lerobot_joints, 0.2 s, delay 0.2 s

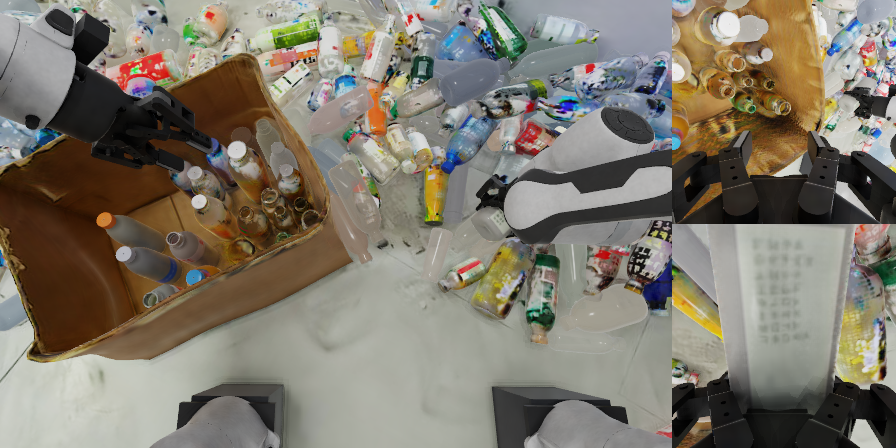R joints -13 22 21 -148 7 164 5, 406 -207 181, -9 16 -98, -76 -65 -3, 57. L joints -11 -20 27 -141 -25 112 -32, 407 313 478, -2 -54 -84, 21 -83 52, 52. Camera 172 104 938, 29 2 -96, 1 -100 -1
{"right_j1.pos": -12.8, "right_j2.pos": 21.7, "right_j3.pos": 21.1, "right_j4.pos": -147.8, "right_j5.pos": 7.1, "right_j6.pos": 163.9, "right_j7.pos": 5.1, "right_grip.pos": 66, "left_j1.pos": -11.1, "left_j2.pos": -19.7, "left_j3.pos": 26.6, "left_j4.pos": -140.7, "left_j5.pos": -24.5, "left_j6.pos": 111.8, "left_j7.pos": -31.6, "left_grip.pos": 61}

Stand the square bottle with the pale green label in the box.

{"right_j1.pos": -19.4, "right_j2.pos": 0.3, "right_j3.pos": 31.5, "right_j4.pos": -149.8, "right_j5.pos": 16.4, "right_j6.pos": 145.3, "right_j7.pos": -29.2, "right_grip.pos": 20, "left_j1.pos": -15.2, "left_j2.pos": -1.5, "left_j3.pos": 33.5, "left_j4.pos": -122.9, "left_j5.pos": -46.1, "left_j6.pos": 95.7, "left_j7.pos": -13.2, "left_grip.pos": 61}
